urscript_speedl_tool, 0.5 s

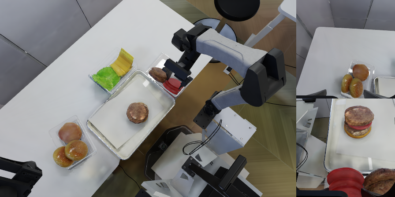R 120 693 240, -42 72 -55, -75 6 66, 64. L -338 468 -103, -57 69 45, 61 0 79, 74. Camera 765, 0 97 23, 100 0 0

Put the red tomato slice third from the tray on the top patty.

speedl(in_tool([-0.006, -0.001, 0.006, 0.00, 0.00, 0.00]), a=5) # right
rq_move(21) # right
speedl(in_tool([0.000, 0.000, 0.000, 0.00, 0.00, 0.00]), a=5) # left
rq_move(0) # left
